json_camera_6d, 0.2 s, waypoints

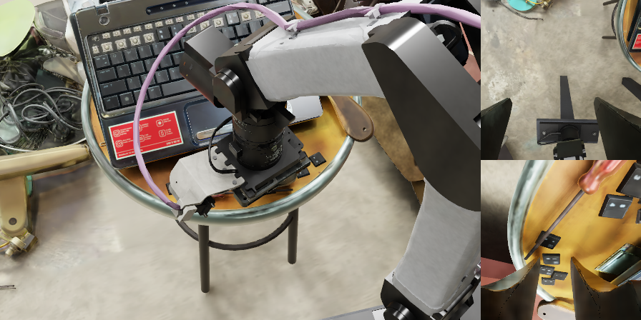R 51 16 798, 1 51 86, -58 -70 42, 31. L -361 -84 503, -13 4 99, 97 -22 13, 87. Camera 713, 0 -50 -87
{"right": {"position": [0.051, 0.016, 0.798], "rotation": [-0.816, 0.503, -0.286, -0.579, -0.699, 0.420], "gripper": 0.031}, "left": {"position": [-0.361, -0.084, 0.503], "rotation": [-0.224, -0.975, 0.010, 0.966, -0.221, 0.133], "gripper": 0.087}}

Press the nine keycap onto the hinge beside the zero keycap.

{"right": {"position": [0.053, 0.021, 0.801], "rotation": [-0.815, 0.505, -0.283, -0.578, -0.689, 0.436], "gripper": 0.024}, "left": {"position": [-0.361, -0.085, 0.503], "rotation": [-0.224, -0.975, 0.009, 0.966, -0.221, 0.133], "gripper": 0.087}}
